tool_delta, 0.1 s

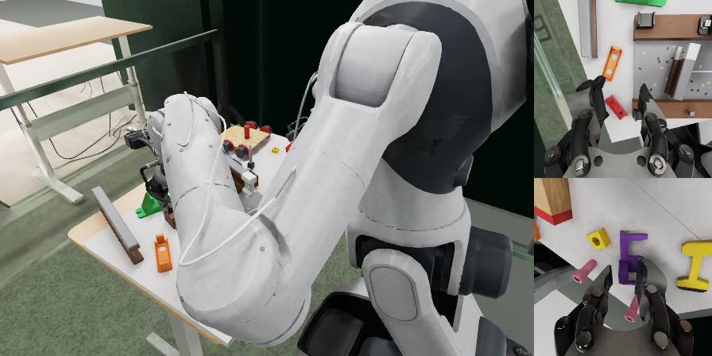R 188 671 993, -2 92 -40, 5 40 91, 30. L -214 482 591, -33 87 37, 75 0 66, 39. Camera 698, 0 60 80, 100 0 0

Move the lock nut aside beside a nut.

R500500501501500499470 L500500500500500500501
